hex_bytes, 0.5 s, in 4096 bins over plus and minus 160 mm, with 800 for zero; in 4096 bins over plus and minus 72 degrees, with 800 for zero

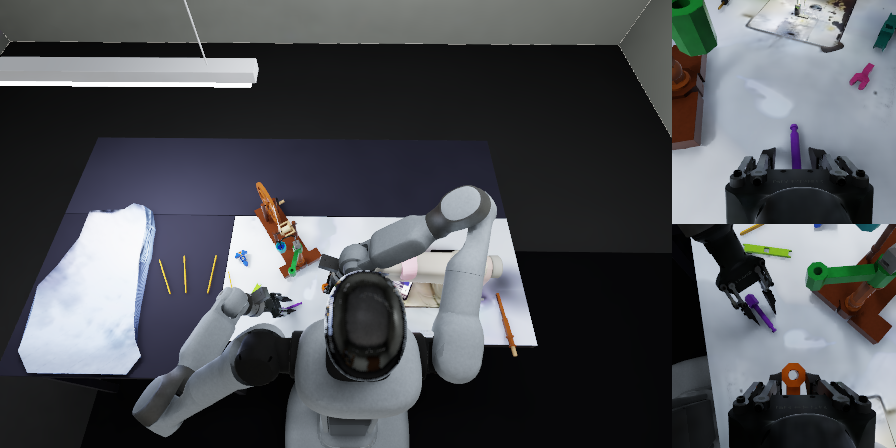R -41 1273 467, -31 95 8, 24 0 97, 27. L -174 1416 451, 57 79 24, 38 1 -92, 41. Camera 1427, 0 87 50, 100 0 0

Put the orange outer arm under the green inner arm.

800800800800800800FFF8018047FC7FE7FC7FD911
